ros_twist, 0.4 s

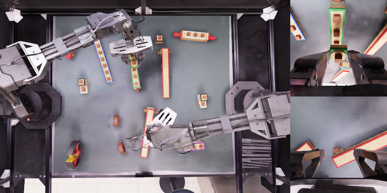R -67 -64 101, 10 -13 -99, -80 57 -16, 52. L 166 36 118, -37 -7 -93, 17 -99 0, 30. Camera 0 -1 846, 4 -1 -100, -1 -100 1

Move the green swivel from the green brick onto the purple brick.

right_twist: {linear: {x: -0.080, y: -0.050, z: -0.009}, angular: {x: -0.16, y: 0.13, z: 0.35}}
right_gripper: {position: 0.054}
left_twist: {linear: {x: 0.000, y: 0.000, z: 0.000}, angular: {x: 0.00, y: 0.00, z: 0.00}}
left_gripper: {position: 0.000}
